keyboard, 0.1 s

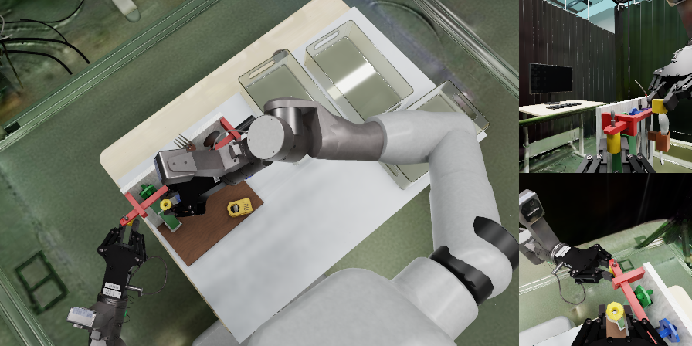R -162 874 222, -74 62 -25, -31 2 95, 21. L -243 925 196, 23 -35 91, 97 -1 -25, 15. Camera 1206, 0 95 31, 100 0 0

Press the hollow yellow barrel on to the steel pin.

R> a8 r4 s3 x21 L> x15
